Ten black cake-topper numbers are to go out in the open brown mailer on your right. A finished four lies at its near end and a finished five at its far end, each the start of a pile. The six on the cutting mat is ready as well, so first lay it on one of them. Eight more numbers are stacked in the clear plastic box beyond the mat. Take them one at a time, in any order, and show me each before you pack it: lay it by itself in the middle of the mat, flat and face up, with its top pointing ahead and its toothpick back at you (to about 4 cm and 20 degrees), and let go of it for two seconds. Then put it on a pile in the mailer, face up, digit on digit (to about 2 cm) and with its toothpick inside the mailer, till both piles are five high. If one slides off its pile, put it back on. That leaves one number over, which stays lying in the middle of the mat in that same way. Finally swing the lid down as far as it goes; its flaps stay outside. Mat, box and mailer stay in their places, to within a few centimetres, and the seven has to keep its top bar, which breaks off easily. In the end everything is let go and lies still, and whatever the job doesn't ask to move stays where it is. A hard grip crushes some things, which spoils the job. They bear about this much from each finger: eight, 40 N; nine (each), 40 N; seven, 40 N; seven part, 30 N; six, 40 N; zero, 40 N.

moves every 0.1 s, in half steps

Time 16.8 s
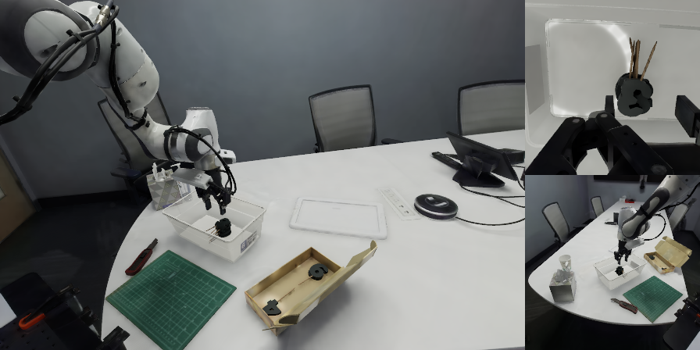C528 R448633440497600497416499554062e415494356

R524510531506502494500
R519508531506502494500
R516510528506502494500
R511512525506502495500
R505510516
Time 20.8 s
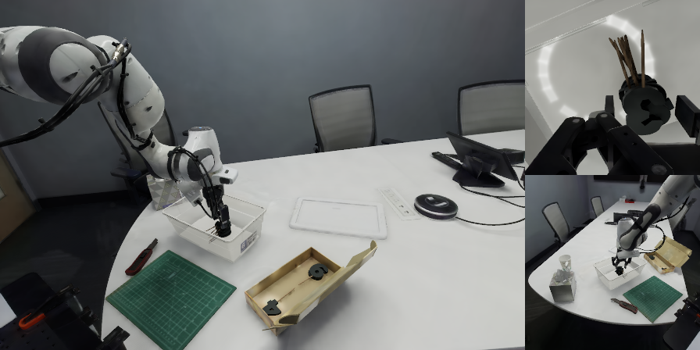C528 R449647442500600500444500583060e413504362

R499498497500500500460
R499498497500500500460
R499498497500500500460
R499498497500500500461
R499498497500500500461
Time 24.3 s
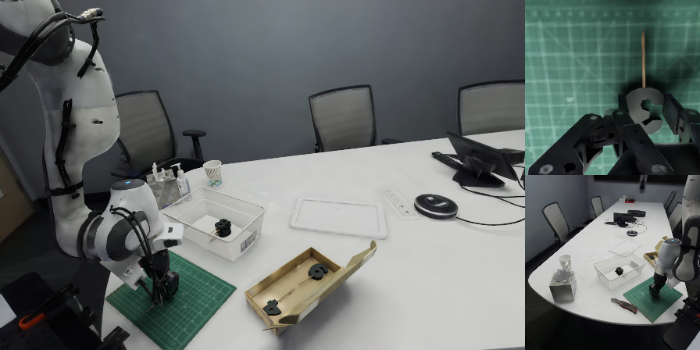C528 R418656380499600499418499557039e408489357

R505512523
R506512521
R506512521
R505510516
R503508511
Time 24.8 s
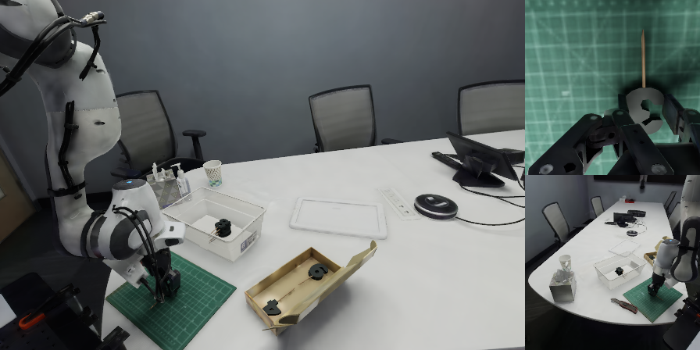C528 R419657382500600500419500558039e407490358

R503506505
hold
hold
R499498496
R499498496
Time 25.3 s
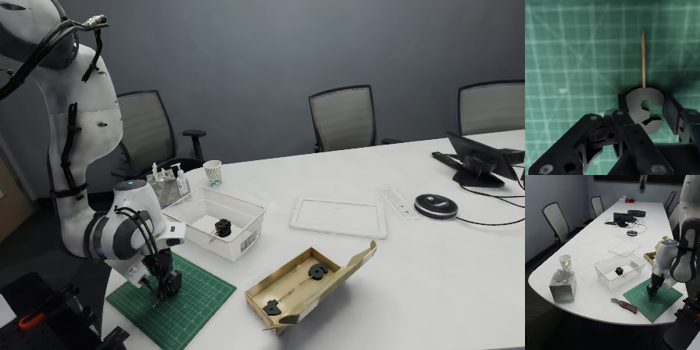C528 R419658383500600500418500558039e407491359

R499498496
R499498496
R499498497
R499498497
R499498497
R499498497
R499498497500500500540
R499498497500500500540
R499498497500500500540
R499498497500500500538
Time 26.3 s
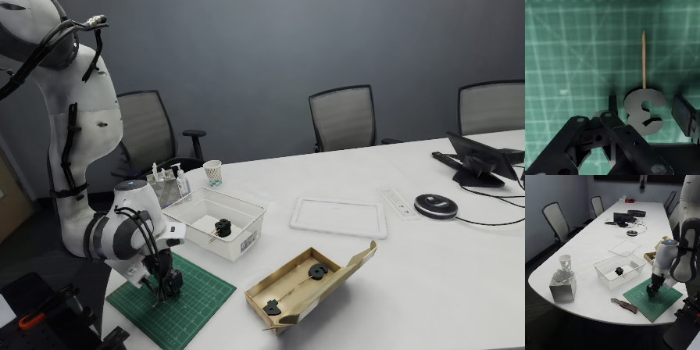C528 R419658382500600500418500558060e407491359

R498498499500500500529
R500496500500500500520
R500496500500500500511
hold
hold
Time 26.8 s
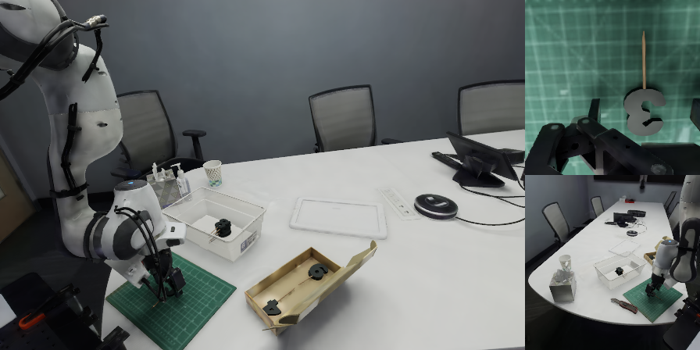C528 R419658382500600500418500558085e407491359

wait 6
R500502500
R500506500
R500506500
R500506500
R500506500
R500506500
R500506500
R500506500
R500506500
R500506500
R500506500
R500506500
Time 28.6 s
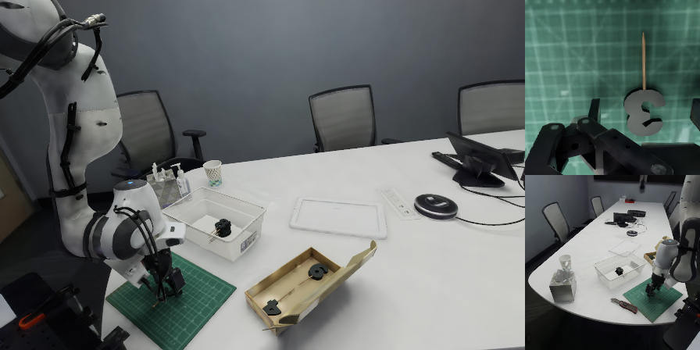C528 R419658382500600499418500558085e407490358

R499504502
R501504503
R503502505
R503502505
R503502505
R503502505
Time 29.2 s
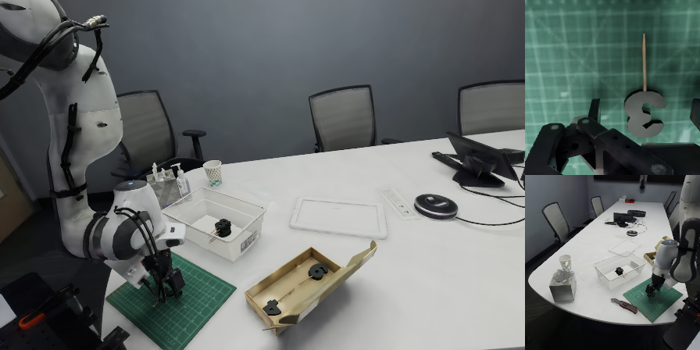C528 R419658382500600499418500558085e407491359

hold
hold
hold
hold
hold
R500498500500500500460
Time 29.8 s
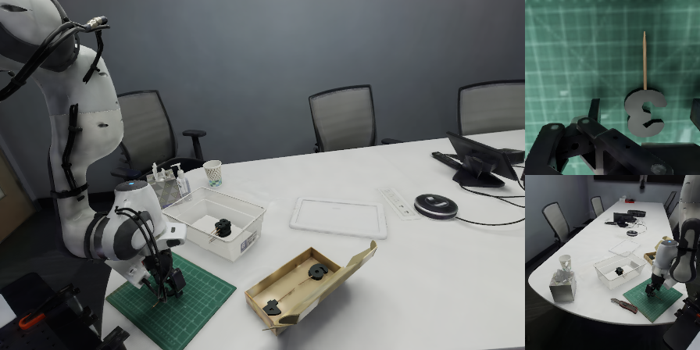C528 R419659382500600499418500558083e407491359

R500498500500500500460
R500498500500500500460
R500498500500500500460
R500498500500500500460
R500498500500500500460
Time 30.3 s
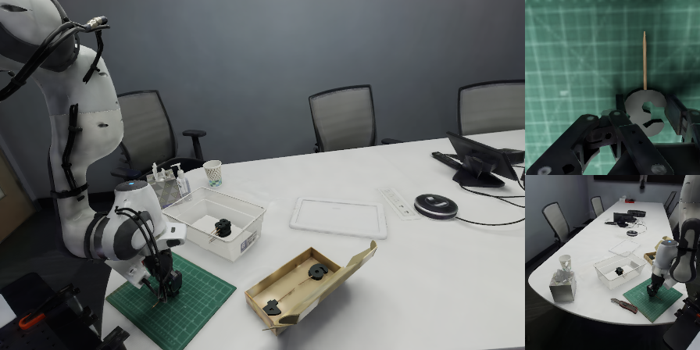C528 R419659382500600499418500558041e407491359

R500498500500500500460
R500498500500500500461
R498498499500500500461
R498498499500500500461
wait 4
R498468499
R498438499500502500490
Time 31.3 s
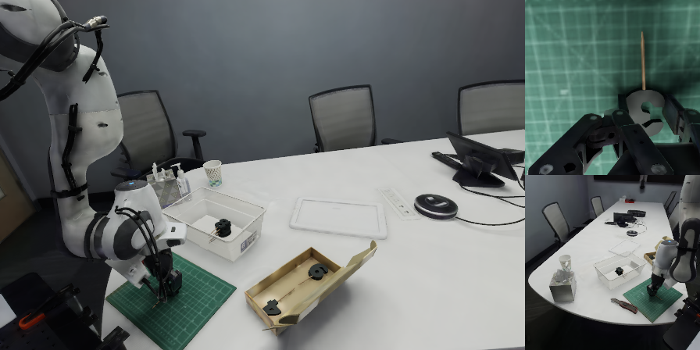C528 R419658383500600500419500558039e407489357

R501384498500506500490
R502340494500508500490
R539326489497512501490
R576326484497516503490
R625366483496518501490
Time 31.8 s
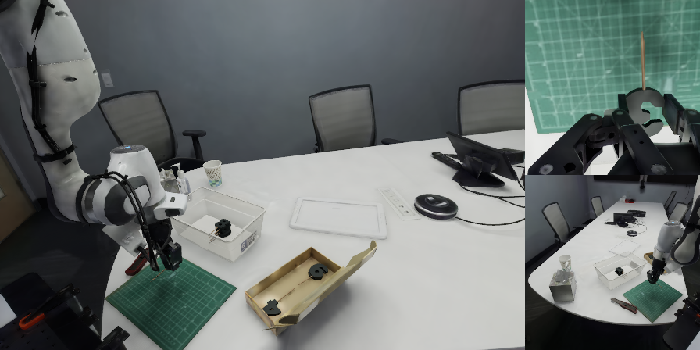C528 R426635386500600502422499563039e406472343

R659408482496520501490
R672448488496520501490
R674474501497520503490
R676492514497518503490
R678506521497518503490
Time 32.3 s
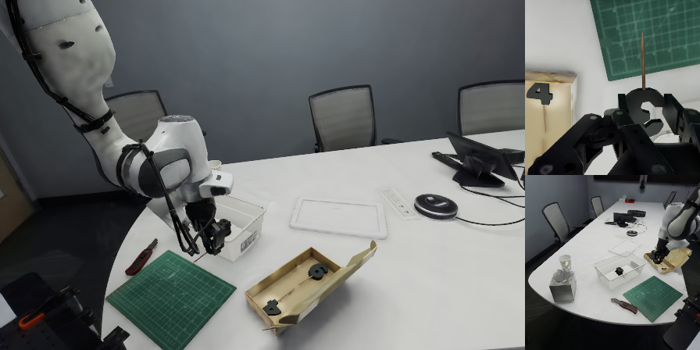C528 R459623384502600501432501573039e414468330

R679522524498518506490
R683534525498518506490
R686548524498518506490
R688556524498518506490
R688564522498518506490
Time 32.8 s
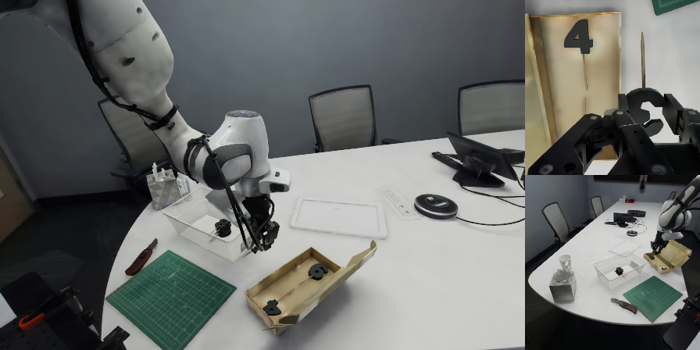C528 R492625387501600501441500581039e427480331

R691568521499518504490
R679592517497516503490
R667614516497514503490
R622634514497508503490
R583644510
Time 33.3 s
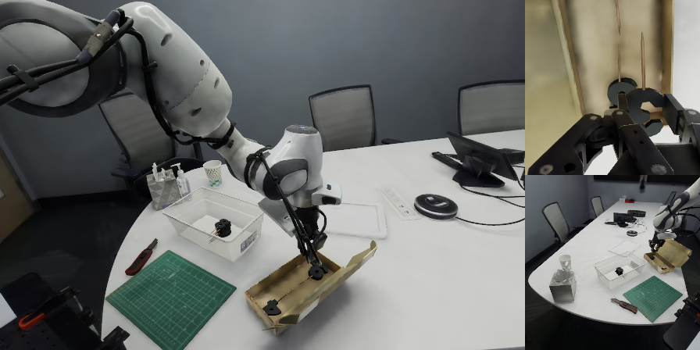C528 R519639390501600501449499586039e439503334

R549622505
R531594501
R522560497
R518536495
R513522494
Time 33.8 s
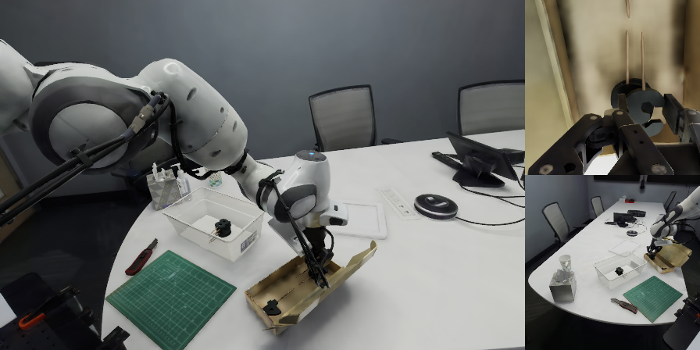C528 R523653391501600502449499586039e443518335

R509516490
R506514489
R504514489
R502514488
R502516488
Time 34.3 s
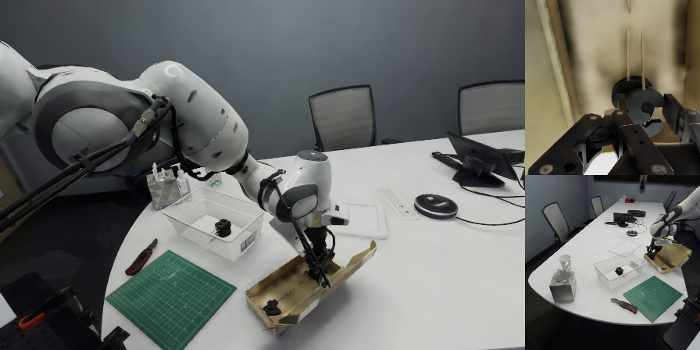C528 R523653391500600501449499586039e443520336

R504514489
R505510491
R504506495
hold
hold
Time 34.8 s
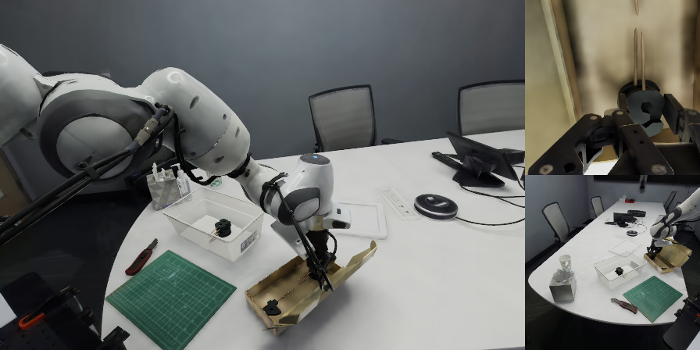C528 R524655390500600500449500586039e443522336

hold
hold
hold
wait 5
R498498499500502500516
R498498499500502500516
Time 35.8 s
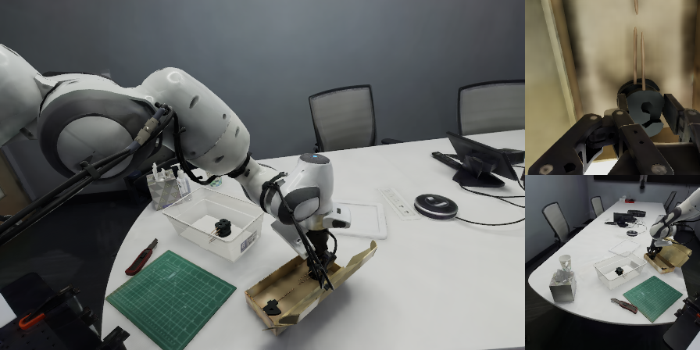C528 R524655390500600500449500586042e443522336

R499498497500502500516
R499498497500500500510
hold
hold
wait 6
R498466499
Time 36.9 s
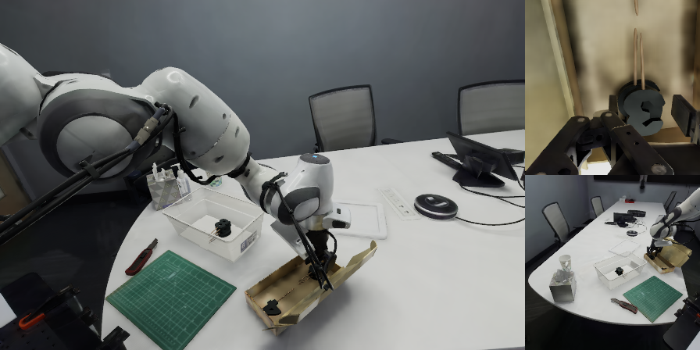C528 R524654390500600500449500586055e442520336

R498434499
R479390512500496500500
R458356526500492500500
R410364553499484502500
R371384576499476504500
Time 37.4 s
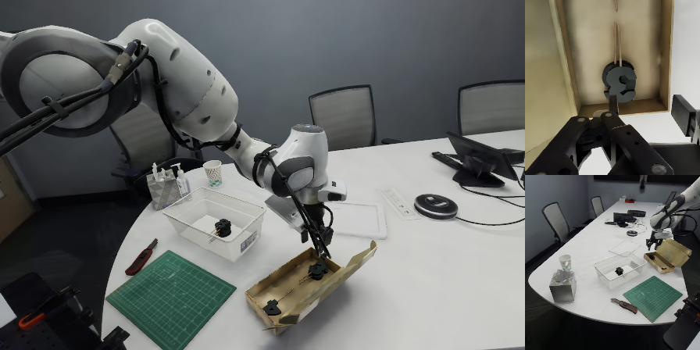C528 R520635396501600501445500584055e439506336

R344414589497470503506
R336436593497468503506
R339452591496468501508
R346460594499468497500
R352472596499470496500
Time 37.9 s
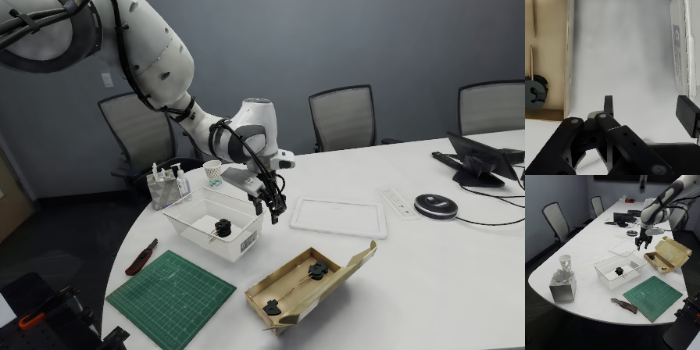C528 R489624415498600499430499571063e427491343

R356482601501470496500
R362496605502472494500
R364508610502472494500
R376536605504478495500
R386562602504482495500
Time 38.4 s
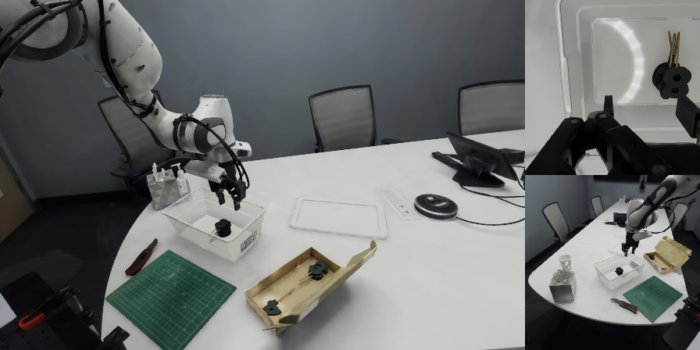C528 R459624433498600498418499558063e417488350

R421576584504490495500
R451582568504494495500
R490560551506498495500
R516538541506500495500
R526520536506500494500
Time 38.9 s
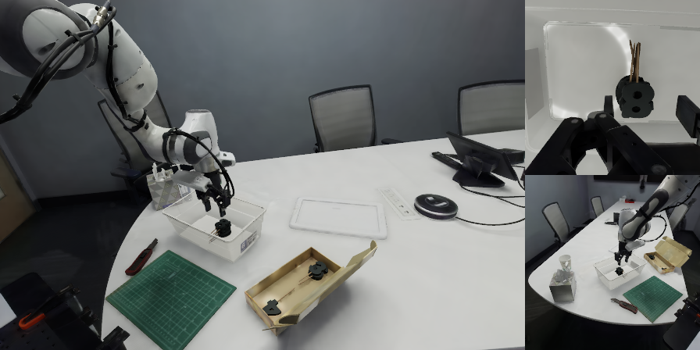C528 R448634439497600498416499555063e414494357

R525510533504500493500
R521508532504500495500
R517510531504500495500
R514510528
R508510521
